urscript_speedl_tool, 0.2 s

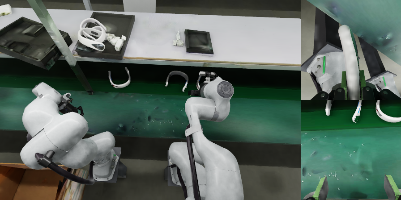R 302 820 500, 0 88 48, 100 2 -4, 88. L -458 1015 399, 48 84 -26, 67 -16 72, 19. Camera 1211, 1 87 49, 100 -1 0

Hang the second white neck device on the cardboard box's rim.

speedl(in_tool([0.000, 0.000, 0.000, 0.00, 0.00, 0.00]), a=5) # right
rq_move(0) # right
speedl(in_tool([-0.053, -0.286, -0.004, -0.27, -0.52, -0.53]), a=5) # left
rq_move(254) # left
